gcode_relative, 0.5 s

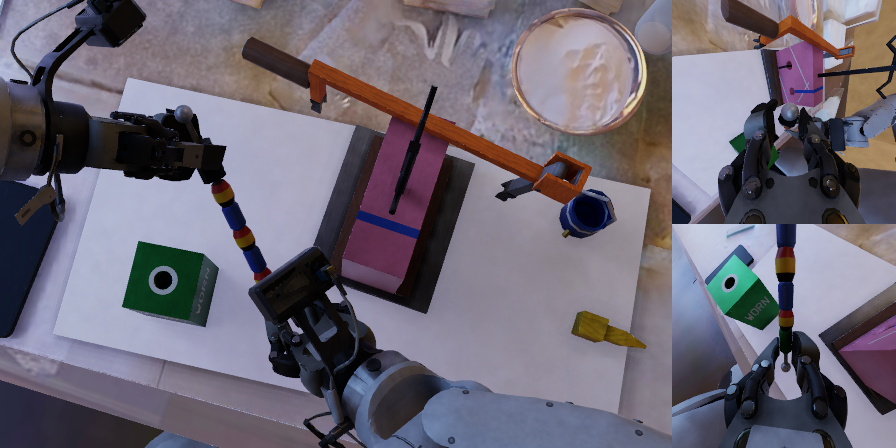R 268 105 82, 27 76 -60, 83 -50 -26, 16. L 365 209 190, 36 -70 -62, -10 -69 72, 27. Camera 222 25 864, 18 7 -98, 36 -93 0

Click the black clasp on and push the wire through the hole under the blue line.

T1 G91 G1 X-0.1 Y0.5 Z0.6 A0.1 B-0.1 C0.0 S0.0
T2 G91 G1 X-6.0 Y-6.1 Z-6.1 A0.0 B0.0 C0.0 S0.0
